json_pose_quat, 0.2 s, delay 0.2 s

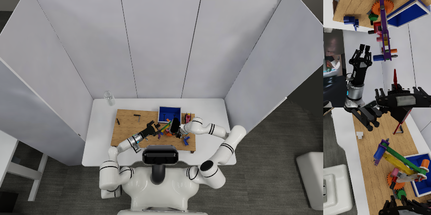R 332 -123 252, 22 23 -95, 95 -27 16, 20. L 337 9 366, 56 -83 -5, 83 56 6, 6. Camera -162 13 1510, 48 -2 -87, -1 -100 2
{"right": {"position": [0.332, -0.123, 0.252], "rotation": [0.025, -0.779, -0.605, -0.161], "gripper": 0.020}, "left": {"position": [0.337, 0.009, 0.366], "rotation": [0.618, 0.359, 0.630, -0.304], "gripper": 0.006}}

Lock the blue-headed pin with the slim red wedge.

{"left": {"position": [0.337, 0.013, 0.357], "rotation": [0.626, 0.270, 0.666, -0.302], "gripper": 0.000}}
